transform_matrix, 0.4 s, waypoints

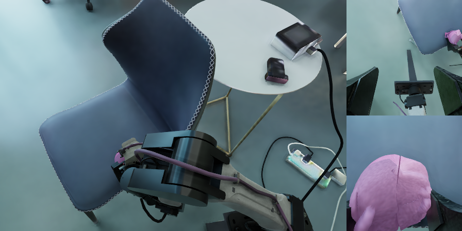R 249 51 465, 80 40 -45, 42 -91 -5, 64. L 280 332 899, 45 -1 -89, 0 -100 1, 87. Camera 31 -6 1162, 47 -16 -87, -19 -98 8
right matrix: 0.430 0.419 0.800 0.249 0.145 -0.906 0.397 0.051 0.891 -0.055 -0.450 0.465; gripper: 0.064
left matrix: 0.892 -0.002 0.453 0.280 0.001 -1.000 -0.007 0.332 0.453 0.007 -0.892 0.899; gripper: 0.087

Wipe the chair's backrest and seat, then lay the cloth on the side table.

right matrix: 0.421 0.414 0.807 0.249 0.125 -0.908 0.400 0.053 0.899 -0.067 -0.434 0.472; gripper: 0.058
left matrix: 0.892 -0.003 0.453 0.280 0.000 -1.000 -0.008 0.332 0.453 0.007 -0.892 0.899
